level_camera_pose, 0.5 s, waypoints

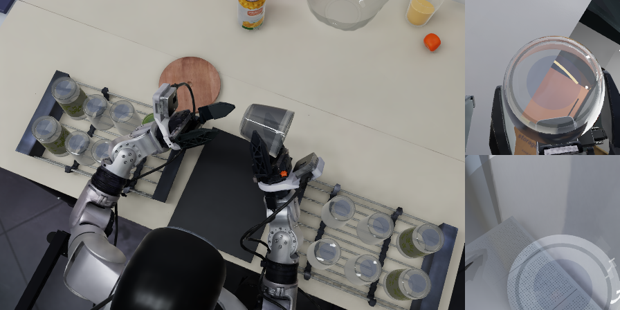R 50 752 282, -24 -66 71, 31 64 70, 70. L -20 764 302, 83 -56 2, -34 -53 -78, 78. Camera 1020, 0 95 30, 100 0 0
R512688321476434571531564570070 L495691325583444502466447422078

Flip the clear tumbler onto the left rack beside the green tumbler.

R512688320476433571531564571030 L508687323583444502466447422078
